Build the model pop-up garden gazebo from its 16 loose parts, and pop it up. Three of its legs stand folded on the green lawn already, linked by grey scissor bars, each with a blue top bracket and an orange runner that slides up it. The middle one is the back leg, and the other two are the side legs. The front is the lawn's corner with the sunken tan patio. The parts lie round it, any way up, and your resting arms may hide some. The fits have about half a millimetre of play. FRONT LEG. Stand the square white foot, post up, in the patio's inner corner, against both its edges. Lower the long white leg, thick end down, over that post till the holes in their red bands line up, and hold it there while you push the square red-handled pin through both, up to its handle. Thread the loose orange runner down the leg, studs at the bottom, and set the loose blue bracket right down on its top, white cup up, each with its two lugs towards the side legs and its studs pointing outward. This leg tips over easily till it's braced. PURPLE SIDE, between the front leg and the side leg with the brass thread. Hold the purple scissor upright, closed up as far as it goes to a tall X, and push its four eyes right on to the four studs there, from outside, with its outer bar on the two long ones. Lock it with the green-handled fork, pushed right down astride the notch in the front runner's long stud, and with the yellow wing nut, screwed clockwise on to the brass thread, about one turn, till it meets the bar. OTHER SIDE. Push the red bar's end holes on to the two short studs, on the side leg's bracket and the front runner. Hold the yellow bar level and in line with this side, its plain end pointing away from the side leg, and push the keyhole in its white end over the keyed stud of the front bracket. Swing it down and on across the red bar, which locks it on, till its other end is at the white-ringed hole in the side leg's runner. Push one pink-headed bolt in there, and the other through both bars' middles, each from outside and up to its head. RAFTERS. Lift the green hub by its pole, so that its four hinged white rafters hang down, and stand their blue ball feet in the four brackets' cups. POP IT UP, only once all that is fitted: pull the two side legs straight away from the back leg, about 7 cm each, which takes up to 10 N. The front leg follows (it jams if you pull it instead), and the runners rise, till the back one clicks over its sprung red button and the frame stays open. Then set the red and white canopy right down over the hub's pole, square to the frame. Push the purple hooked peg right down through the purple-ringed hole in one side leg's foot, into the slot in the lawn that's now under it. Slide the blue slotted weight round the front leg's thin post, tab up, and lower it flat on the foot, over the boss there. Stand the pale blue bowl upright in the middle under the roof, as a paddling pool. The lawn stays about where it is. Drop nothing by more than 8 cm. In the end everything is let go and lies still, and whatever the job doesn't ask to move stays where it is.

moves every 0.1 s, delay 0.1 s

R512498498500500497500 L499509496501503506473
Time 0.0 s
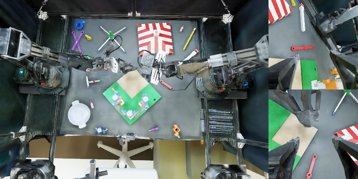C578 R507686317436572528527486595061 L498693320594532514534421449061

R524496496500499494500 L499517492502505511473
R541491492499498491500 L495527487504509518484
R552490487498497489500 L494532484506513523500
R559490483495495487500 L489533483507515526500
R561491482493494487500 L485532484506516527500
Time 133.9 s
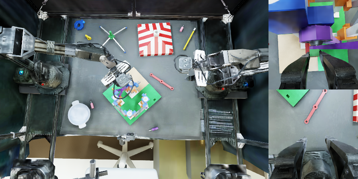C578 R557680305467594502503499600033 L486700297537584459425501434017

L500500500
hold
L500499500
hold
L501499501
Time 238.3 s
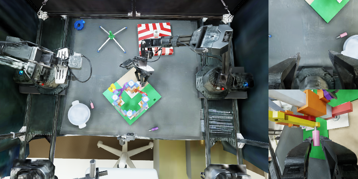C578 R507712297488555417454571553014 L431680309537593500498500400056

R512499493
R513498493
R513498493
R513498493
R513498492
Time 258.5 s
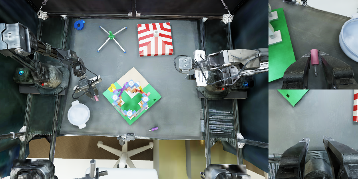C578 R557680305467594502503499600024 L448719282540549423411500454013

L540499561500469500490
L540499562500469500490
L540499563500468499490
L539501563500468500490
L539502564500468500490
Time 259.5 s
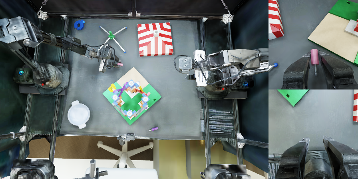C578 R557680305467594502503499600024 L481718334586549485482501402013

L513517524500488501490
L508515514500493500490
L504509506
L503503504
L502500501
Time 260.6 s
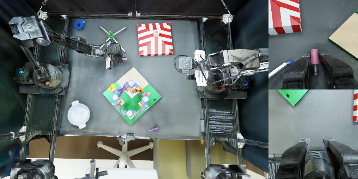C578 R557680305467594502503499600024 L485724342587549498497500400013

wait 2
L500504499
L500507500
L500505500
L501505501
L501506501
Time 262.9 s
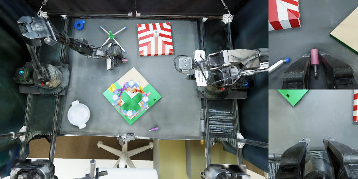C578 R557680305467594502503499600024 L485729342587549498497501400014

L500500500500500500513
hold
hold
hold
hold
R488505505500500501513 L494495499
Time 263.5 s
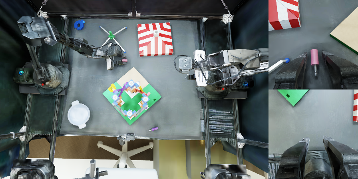C578 R557680305467594502503499600024 L485729342587548498497501400028

R477511509500500502513 L489491499
R460519519500501503508 L479480497502500502500
R450526526500501504500 L471473496503499504500
R443528531499501505500 L465465488507498508500
R441526531499501507500 L460463482510497512500
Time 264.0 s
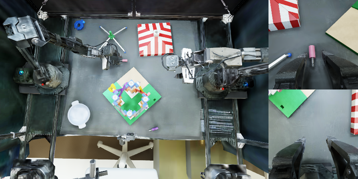C578 R544688311465594501501499600037 L478722341586551500497504400028

R441526531499502507500 L458463472510497514500
R441526531500502507500 L457464469508496515500
R441525531500502507500 L456465469505495514500
R440525532500501507500 L455467471502495514500
R440524532500501507500 L456468471498496514500
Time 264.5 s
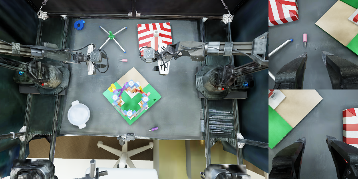C578 R519702324459591501501499600037 L461703330575565512500518402028

R441523532499502507500 L457469470495496515500
R445520530500502507500 L459465469492497516500
R448518529500502507500 L460463468491498518500
R459513523500502506500 L462465470490499521500
R468506520500502506500 L465467472491500522500
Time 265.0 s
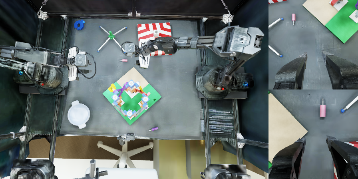C578 R496716336454589500501500600037 L442689316557582508500509400028

R481498513501502504500 L472473478493501519500
R490493508501501503500 L478478482494502516500
R494489504501501503500 L489487490497501510500
R496489504500501503500 L496495496499500505500
R496488503500501503500 L501499498
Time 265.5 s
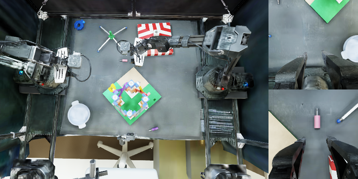C578 R491719339452588500501500600037 L431680309537593499498500400028

R496488504500501503500 L502499499
R497490503 L502499500
R498491502 L502499500
R497491501 L502499500
R498493501
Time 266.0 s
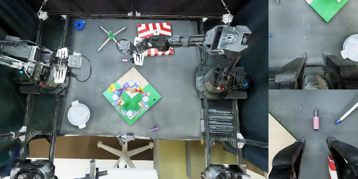C578 R490718340451587500502501600037 L431679309536593499498500400028

R500496501
hold
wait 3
R497506500
R492513500501500501500
R487524500
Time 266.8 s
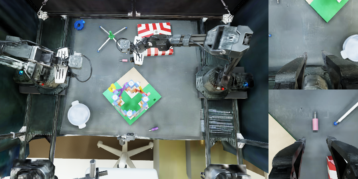C578 R489716341449586501502500600037 L431679309536593499498500400028

R485535500
R486535497
R488531496
R490524495
R493520494
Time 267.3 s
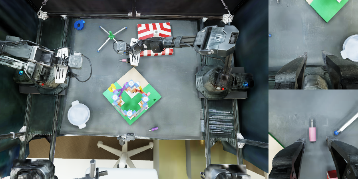C578 R484725342448586502503499600037 L431679309536593499498500400028

R496515494
R499512495
R499509495
R501510495
R501510495
R501510495
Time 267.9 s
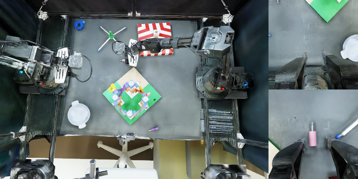C578 R482728342448586502503499600037 L431679309536593499498500400028

R500507496
R501504497
R500502498
hold
R500501500500500500462
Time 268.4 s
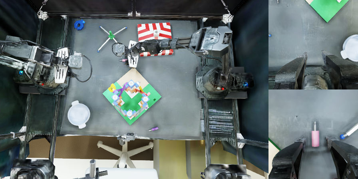C578 R482730341449586502503500600037 L431679309536593499498500400028

R500500500500500500462
R501501500500500500476
R501501501500500500487
R501501500500500499487
R501500501500501500487
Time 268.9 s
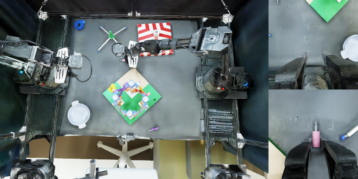C578 R482730341449586502502499600013 L431679309536593499498500400028

hold
hold
R502502500
hold
hold
R501493500
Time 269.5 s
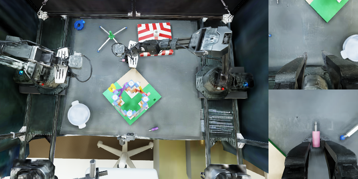C578 R482729341449586502503499600013 L431679309536593499498500400028

R501486499
R508471492499496498490
R512457486499493498490
R522451473498487497490
R531454463496482496490
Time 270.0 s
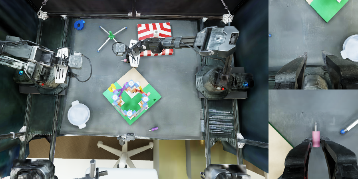C578 R486722338453588498499502600013 L431679308536593499498500400028

R537457453494478496490
R542460449492476496490
R543460447491475497490
R544462447490474498490
R543463447489474499490
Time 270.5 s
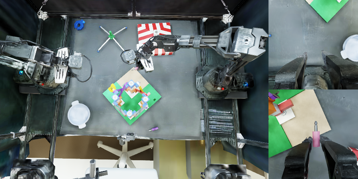C578 R503706319464590474466513593013 L431679308536593499498500400028

R542465448488474500490
R530470452489478501490
R519477456491482502490
R506485466494488502490
R500491475497493501490
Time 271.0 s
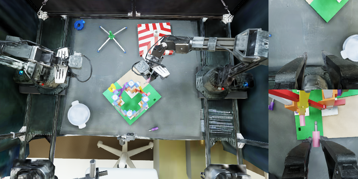C578 R516694299475584452439525575013 L431679308536593499498500400028

R497494486498497501490
R497495493
R497496497
R496496498
R496496498
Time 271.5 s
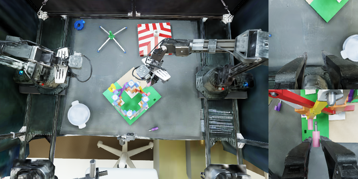C578 R516693295477583450436526572013 L431679308536593499498500400028

R497496498
R498497498
R499498498
hold
hold
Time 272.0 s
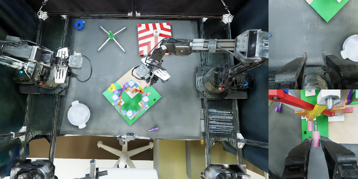C578 R515692295476583449436526572013 L431679308536593499498500400028

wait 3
R498500498
R496500496
R497500496
R499502498
R500503501
R500503501
R500503501
R500503501
R500502500
hold
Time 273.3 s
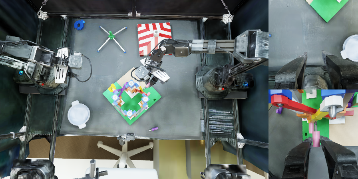C578 R514692293476583449435526572013 L431679308536593499498500400028

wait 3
R498501499
R497501497
R495500496499500501490
R494499495
R493499495
R493498493
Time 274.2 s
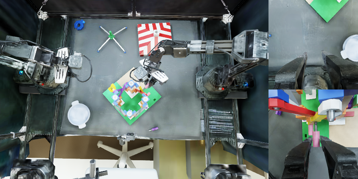C578 R513693292476582448436527572014 L431679308536593499498500400028

R495498495
R495498494
R494498494
R495499495
R495499495
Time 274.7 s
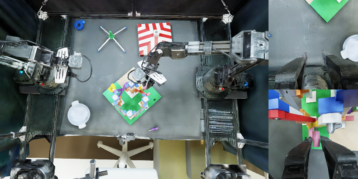C578 R511693290476582448436527572014 L431679308536593499498500400028

R494498494
R495497495
R497498496
R497497497
R498498498
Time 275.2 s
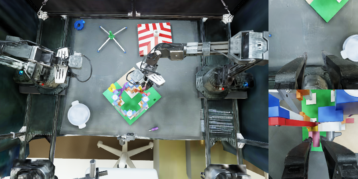C578 R510693289477582448436527572014 L431679308536593499498500400028

R498498498
R498498497
R498498497
R500500500
hold
hold
hold
R500500500500500500514
R500500500500500500512
R500500500500500500510
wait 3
R501493506
R503488511
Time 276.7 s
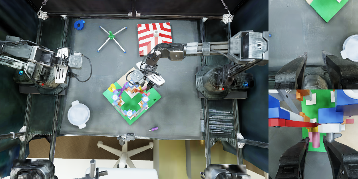C578 R510693289477582448436527572024 L431679308536593499498500400028

R496485530501505502513
R488483547502510505513
R478490562504515507508
R472498567505517508500
R467506570505519509500
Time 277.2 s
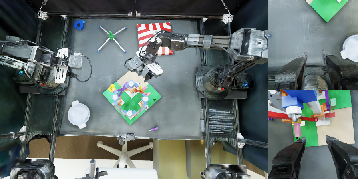C578 R505689304468582453443523579037 L431679308536593499498500400028

R466512571505519508500
R466512571504519508500
R466512571504520508500
R466511571505520508500
R466511571505520508500
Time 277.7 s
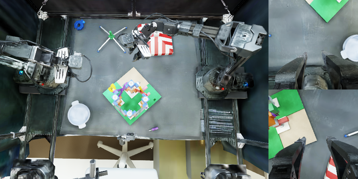C578 R491694334447580470466512593037 L431679308536593499498500400028

R466510572505520509500
R466510573504520509500
R469508568504519508500
R472506563504517507500
R479503551504514506500
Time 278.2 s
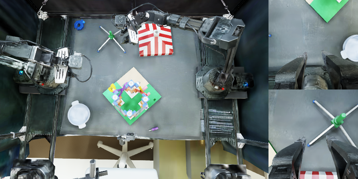C578 R476701363433574492492504600037 L431679308536593499498500400028

R485501541503511505500
R492497526502507504500
R498495515502504502500
R500493508
R501493507
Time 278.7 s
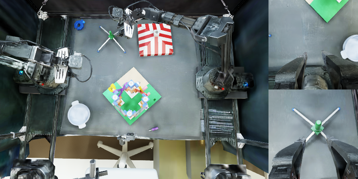C578 R471703374430571501503501600037 L431679308536593499498500400028

R501493506
R500492506
R500494505
R501494505
R501495503
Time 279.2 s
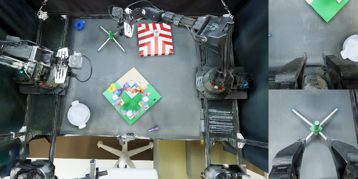C578 R471703375430571502504500600037 L431679308536593499498500400028

R501496501
R500495500
R500496499
R500496499
R500496499
R500498499
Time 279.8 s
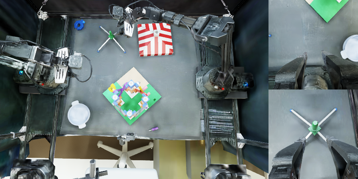C578 R471702375429571503504500600037 L431679308536593499498500400028

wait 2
R500502499
hold
R495505500
R491510500
R483517500499499500500
R478527500
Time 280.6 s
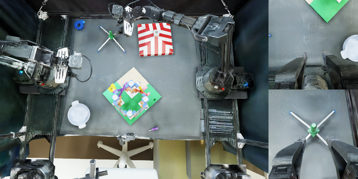C578 R470701376429570504505499600037 L431679308536593499498500400028

R477530496
R479527494
R483523495
R485521496
R490518497
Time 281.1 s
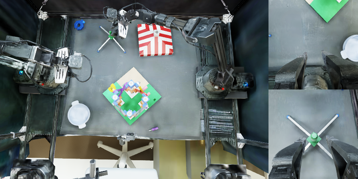C578 R462708377429570503504500600037 L431679308536593499498500400028

R493513497
R496510497
R497509497
R497510496
R497509496
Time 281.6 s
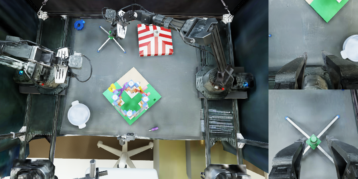C578 R461710377429570503504500600037 L431679308536593499498500400028

R498509496
R499504497
R499502499
hold
hold
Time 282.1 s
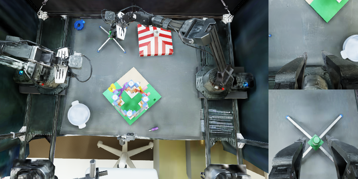C578 R460712376429571502504501600037 L431679308536593499498500400028

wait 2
R500500501500500500462
R501500501500500500462
R500500500500500500476
R501501500500500500487
R501500500500500500487
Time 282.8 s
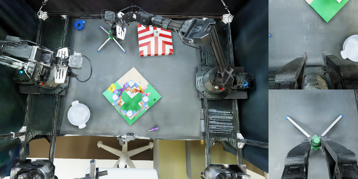C578 R460712376429570502504501600014 L431679308536593499498500400028

R501500500500500500487
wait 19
R500493500
R500485500
R500472501
R498457502
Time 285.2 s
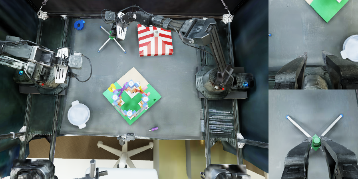C578 R461712375431572501504502600014 L431679308536593499498500400028

R497445500502499503490
R496435498503499504490
R499430486503496504490
R502429474502493504490
R505429460502489504490
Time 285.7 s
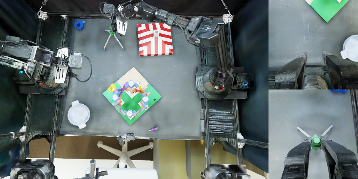C578 R463695373432573499501503600014 L431679308536593499498500400028

R508429449502487504490
R511432444501487504490
R513436443501486503490
R513436444501486503490
R514437445501486503490
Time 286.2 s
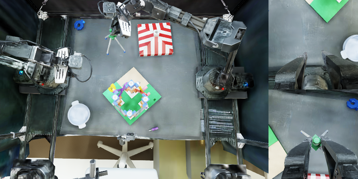C578 R469670351432572487483502599014 L431679308536593499498500400028

R513437444501486503490
R513435444501487503490
R515439441501487503490
R516445437501486503490
R518452433501486504490
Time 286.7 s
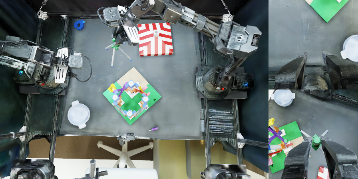C578 R476648327437573474464503593014 L431679308536593499498500400028

R519459430500486504490
R519465428500486503490
R520469427500486502490
R520471428500486502490
R520471429499487503490
